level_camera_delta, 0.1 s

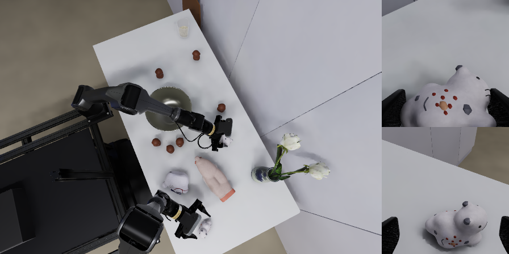R 42 889 -202, 71 50 -49, -56 0 -83, 93. L 161 906 169, 65 75 -12, -15 -3 -99, 74. Camera 953, 0 97 23, 100 0 0

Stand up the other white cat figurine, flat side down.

R500500500500500500501 L500500500500500500460
